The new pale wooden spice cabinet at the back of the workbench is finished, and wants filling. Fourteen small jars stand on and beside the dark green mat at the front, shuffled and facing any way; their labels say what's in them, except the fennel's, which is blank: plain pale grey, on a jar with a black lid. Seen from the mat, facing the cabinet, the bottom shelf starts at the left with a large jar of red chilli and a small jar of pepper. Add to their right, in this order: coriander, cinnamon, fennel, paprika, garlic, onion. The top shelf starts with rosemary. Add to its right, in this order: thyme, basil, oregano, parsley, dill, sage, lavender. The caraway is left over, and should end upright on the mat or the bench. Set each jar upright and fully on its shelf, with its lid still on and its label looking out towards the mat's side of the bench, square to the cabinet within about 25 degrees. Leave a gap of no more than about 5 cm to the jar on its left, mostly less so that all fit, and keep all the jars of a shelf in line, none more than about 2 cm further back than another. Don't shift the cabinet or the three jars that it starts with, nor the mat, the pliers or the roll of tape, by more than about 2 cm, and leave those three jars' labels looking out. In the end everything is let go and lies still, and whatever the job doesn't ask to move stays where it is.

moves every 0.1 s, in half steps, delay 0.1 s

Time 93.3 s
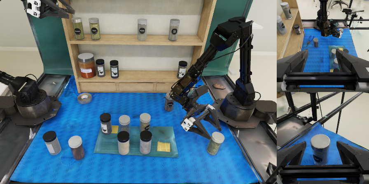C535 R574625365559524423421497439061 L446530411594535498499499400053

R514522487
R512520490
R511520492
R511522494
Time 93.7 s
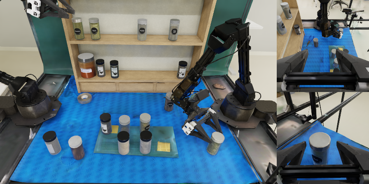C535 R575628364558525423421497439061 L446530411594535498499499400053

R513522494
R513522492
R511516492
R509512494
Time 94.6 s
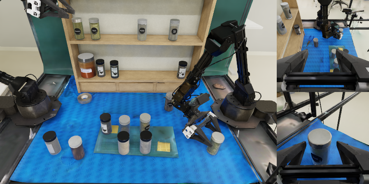C535 R576631363559524423421498439061 L446530411594535498499499400053

R506502499
hold
hold
hold
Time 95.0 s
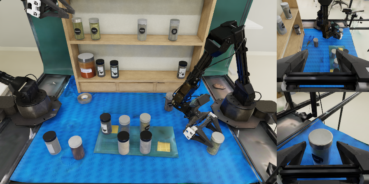C535 R577631363559524423421498439061 L446530411594535498499499400053

hold
R500500500500500500470
R498500500502500500470
R498500500502500500482
R500500500500500500492
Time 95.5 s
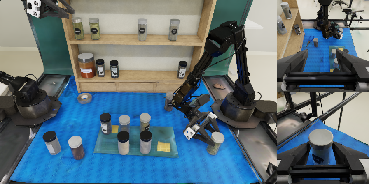C535 R577631363559524423421498439040 L446530411594535498499499400053

R500500502500500498492
R500500500500500500492
R498474500
R496448501502502500490
R472428503502516502490
R450420505503530504490
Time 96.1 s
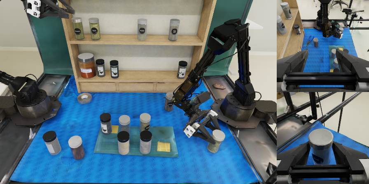C535 R576625362558525422420501440040 L446530411594535498499499400053

R458444505501526504490
R476470504499514504490
R492488501
R494492501
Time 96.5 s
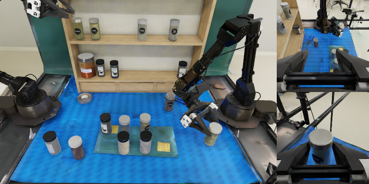C535 R572619363549526417414500449040 L446530411594535498499499400053

R496492499
R494492501
R494494501
R496496501
R496496501
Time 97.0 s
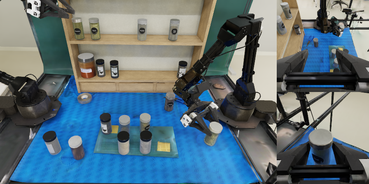C535 R571618363549526417414500449040 L446530411594535498499499400053

hold
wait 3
R476490504502516502490
R455478508504532501490
R440472515505544503490
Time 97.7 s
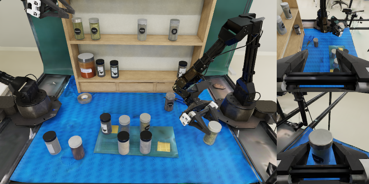C535 R568616364542527413410500457040 L446530411594535498499499400053

R438470519505546503490
R439470521504548501490
R439472523504546501490
R437472525502546502490
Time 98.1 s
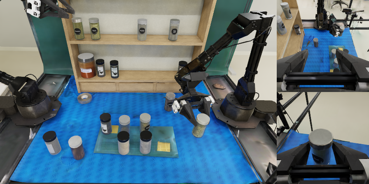C535 R557610368515530406401499484040 L446530411594535498499499400053

R436472528502548502490
R435470532502548500490
R435470536502548500490
R434470540502548502490
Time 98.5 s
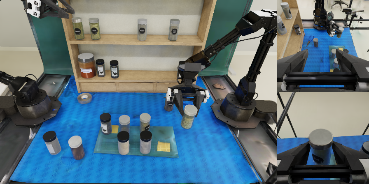C535 R546605373488532406401499512040 L446530411594535498499499400053

R432470542500548502490
R456482528500530500490
R455482530500530502490
R445476536500536502490
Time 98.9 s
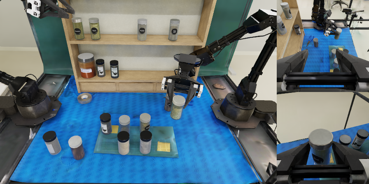C535 R537600379467532411406498534040 L446530411594535498499499400053

R455478530500530502490
R449474535500532502490
R443468543501536504490
R449472535501530504490
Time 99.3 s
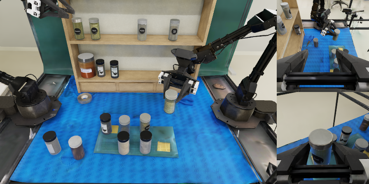C535 R530597385450532420415498552040 L446530411594535498499499400053

R446470540499532504490
R439466547499536504490
R448468542501530506490
R447466544501532506490
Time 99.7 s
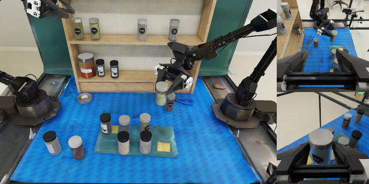C535 R522592391436532430426497567040 L446530411594535498499499400053

R442462549501536504490
R449466544501532504490
R447462546501532506490
R442460551499536504490
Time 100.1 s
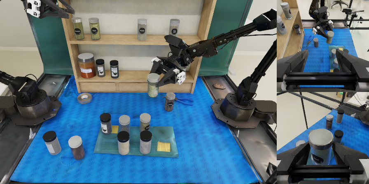C535 R514588399423531444440496580040 L446530411594535498499499400053

R450464541499530504490
R450460541501530506490
R445456546501534506490
R454460539501528504490
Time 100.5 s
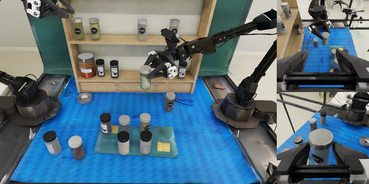C535 R506583407413530461458496590040 L446530411594535498499499400053

R453460543499530504490
R449458548499534504490
R456464540501530504490
R455466543500532502490
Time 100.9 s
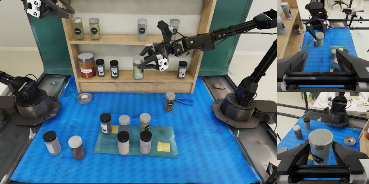C535 R500577415407528478476496597040 L446530411594535498499499400053

R450466549498536500490
R458472540500528502490
R459470544500530502490
R454464551500536502490
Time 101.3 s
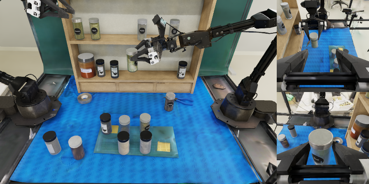C535 R494573423404528495494498600040 L446530411594535498499499400053

R464472537502528502490
R466470538504530501490
R461466545502536502490
R456460552502542502490
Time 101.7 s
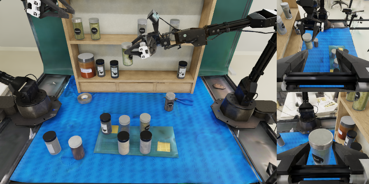C535 R488569431405528516516498599040 L446530411594535498499499400053

R457458554502546500490
R462458549502546500490
R465458543502546502490
R468456538504546501490
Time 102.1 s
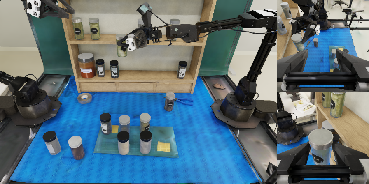C535 R482564441414529541543498590041 L446530411594535498499499400053

R472452535507546503490
R477450529507546503490
R482450525507546505490
R487450521507546505490
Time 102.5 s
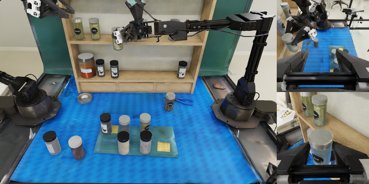C535 R478559447429528564566497575041 L446530411594535498499499400053

R493452517505546507490
R495458515505540507490
R498464511505530505490
R498468511507526505490
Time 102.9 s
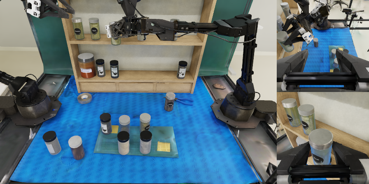C535 R476556451446527580582497557041 L446530411594535498499499400053

R498466511507524505490
R499468506507516505490
R502472500507508503490
R504472497507502503490
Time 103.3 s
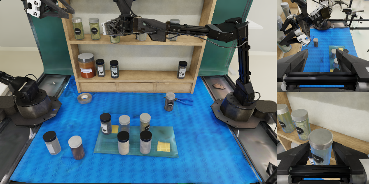C535 R476555453455527585588498548041 L446530411594535498499499400053

R501476496507500503490
R501476496507500503490
R501474494507500503490
R501480494
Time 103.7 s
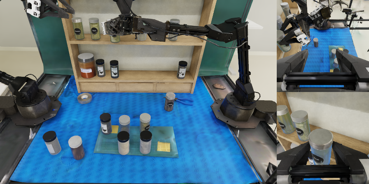C535 R476553452454525585588498548041 L446530411594535498499499400053

R501484496
R502494500
hold
hold
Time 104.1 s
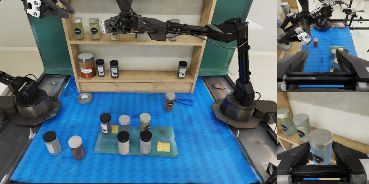C535 R476552452454524586588498548041 L446530411594535498499499400053

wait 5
R489500530500504500490
R481502552500508500490
R478508561498510500490
R481514562498508500490
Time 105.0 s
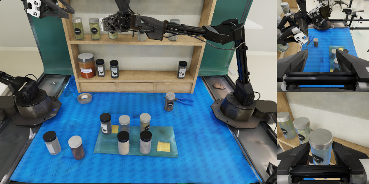C535 R473551457456523587589498545041 L446530411594535498499499400053

R482512550
R484512537
R486508525
R489512518
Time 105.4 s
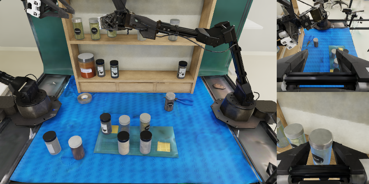C535 R471552464458523588590499543041 L446530411594535498499499400053

R491514518
R491516520
R493514517
R497516515
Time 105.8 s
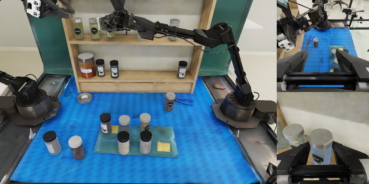C535 R469553465458523587590498544041 L446530411594535498499499400053

R498518511
R497522507
R499520506
R501516508
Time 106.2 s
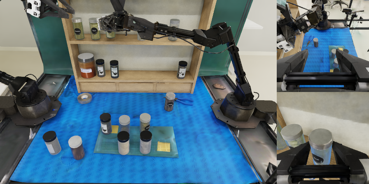C535 R469554466457523587590499544041 L446530411594535498499499400053

R499514506
R501512508
R501510506
R501512504
R501508504
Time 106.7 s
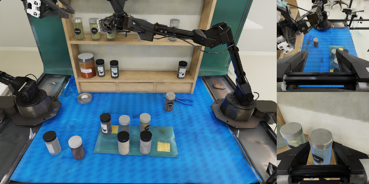C535 R469556466458524587590499544041 L446530411594535498499499400053

R501504504
hold
hold
hold
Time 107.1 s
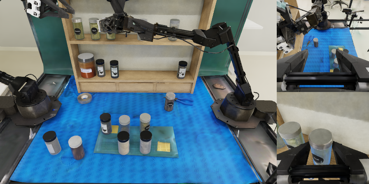C535 R469556467458524587590499544041 L446530411594535498499499400053

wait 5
R500500500500500500514
R500502500500500500514
R500500498500500500510
hold
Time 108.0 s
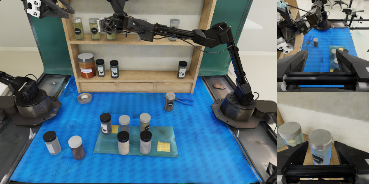C535 R469556467458524587590499544053 L446530411594535498499499400053

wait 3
R508498478
R519496458
R526492430500498500500
R533482413500494502500
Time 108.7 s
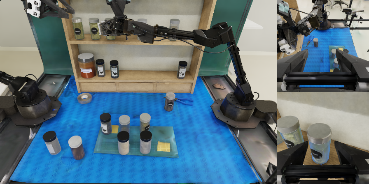C535 R471559463460525588591497542053 L446530411594535498499499400053

R532480419502494502500
R532496427502492500500
R533514431502492498500
R531520436502490498500
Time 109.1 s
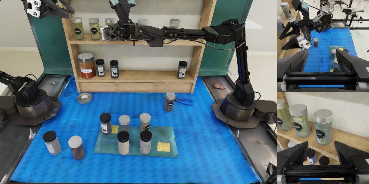C535 R476560450456525586589496546053 L446530411594535498499499400053

R529528434501488496500
R529532434503486495500
R530530438502486498500
R531532436502486498500
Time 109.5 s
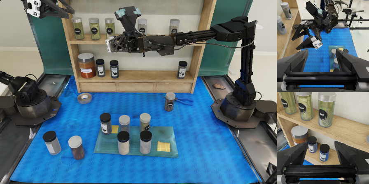C535 R481568439451526583585493552053 L446530411594535498499499400053

R531534436504484497500
R529534436504484497500
R531534436502482500500
R533534433502480502500
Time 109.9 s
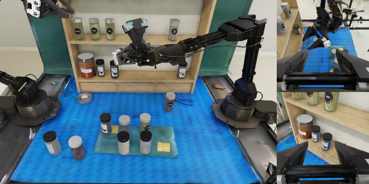C535 R486575429445526579580491559053 L446530411594535498499499400053

R531532436502480500500
R531532434504480499500
R533534433502478502500
R533534435502478502500
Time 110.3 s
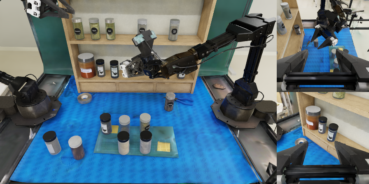C535 R492582418436525572573491568053 L446530411594535498499499400053

R535536435502476502500
R537536435504474501500
R536536439504476501500
R538538437502474500500
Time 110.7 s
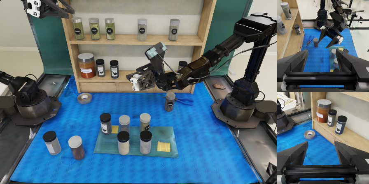C535 R498588407425523562562491578053 L446530411594535498499499400053

R539540436502472500500
R538538438502472500500
R538540438504470501500
R540544440504468501500
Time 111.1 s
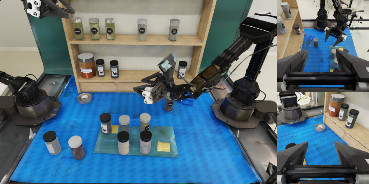C535 R504595397416523549549491587053 L446530411594535498499499400053

R537540447504470499500
R539542444502466500500
R541544442502464500500
R533532456502472500500
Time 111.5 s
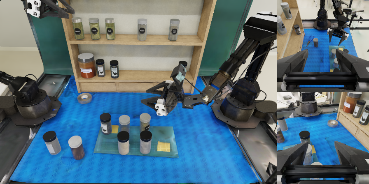C535 R510602388407522531530492595053 L446530411594535498499499400053

R532532454502468500500
R534536451500464500500
R539538446500458500500
R539536446500456500500
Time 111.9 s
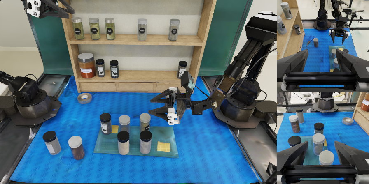C535 R516607379403521511510494599053 L446530411594535498499499400053

R528526465502470498500
R523524471502474498500
R522522474498476498500
R521522478497478496500
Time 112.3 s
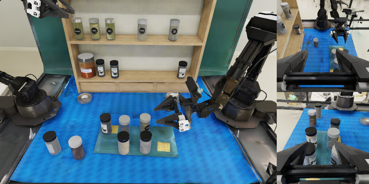C535 R520610372403521491490496599053 L446530411594535498499499400053

R516522487499484496500
R515518491501486496500
R513518494502488498500
R513518496499490496500
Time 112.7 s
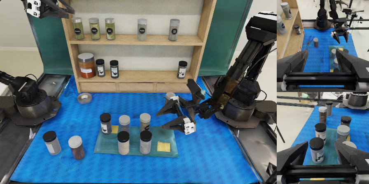C535 R522612369405523480479497598053 L446530411594535498499499400053

R513516494499490496500
R513516496499490496500
R511514496500492498500
R508512501
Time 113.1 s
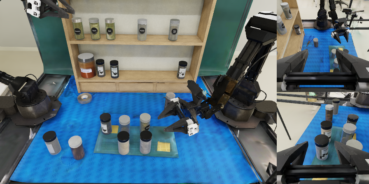C535 R524613367407524473472499596053 L446530411594535498499499400053

R505510505
R503510508
R503510506
R501510508
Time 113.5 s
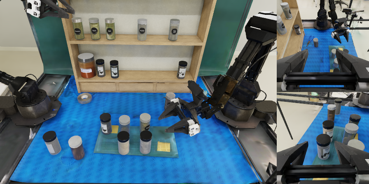C535 R524613366407523472471498596053 L446530411594535498499499400053

R501510508
R501510506
R501508504
R500506502
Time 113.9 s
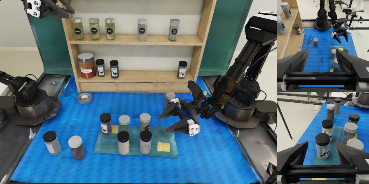C535 R525614367407524473472498596053 L446530411594535498499499400053

hold
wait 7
R483508493500500500509
R463520488500500500509
R442526482498500500505
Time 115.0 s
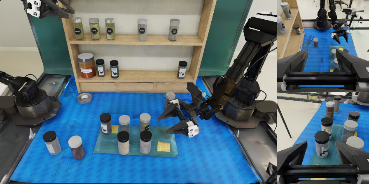C535 R523617367407525474472498596061 L446530411594535498499499400053

R436530483
R445526485
R459526487
R469522487
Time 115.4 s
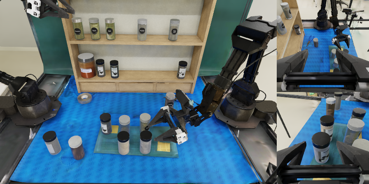C535 R514624365407526474473498596061 L446530411594535498499499400053

R474520490
R476512492
R483504493
R487502494
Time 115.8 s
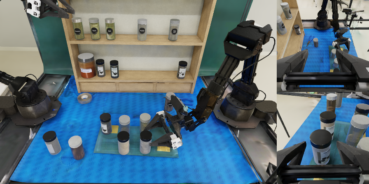C535 R511629364407526474473498596061 L446530411594535498499499400053

R489502494
R487504494
R487502494
R489504494
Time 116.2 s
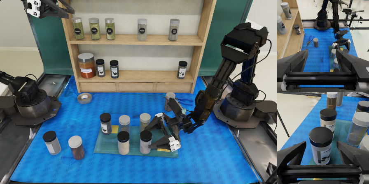C535 R510631364407526474472498596061 L446530411594535498499499400053

R489498496
R491494495
R491490497
R493488497
